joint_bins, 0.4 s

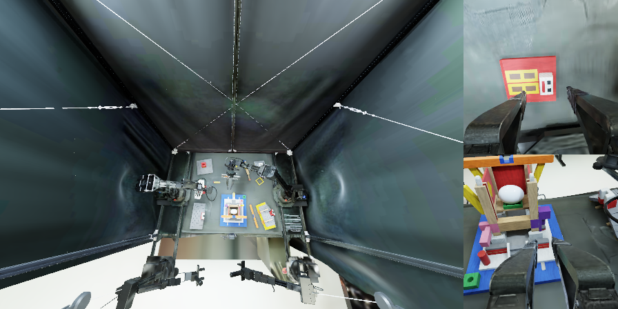R joints -27 42 -19 69 102 -119, 28 22 155, -96 12 -23, 12 99 1, 14. L joints 6 -18 54 1 51 11, 24 269 54, 1 -3 -100, -99 12 -1, 44. Camera -180 15 1234, 43 -1 -90, 1 -100 1

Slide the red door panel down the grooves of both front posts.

128 128 128 128 128 128 58 129 137 133 128 114 128 179
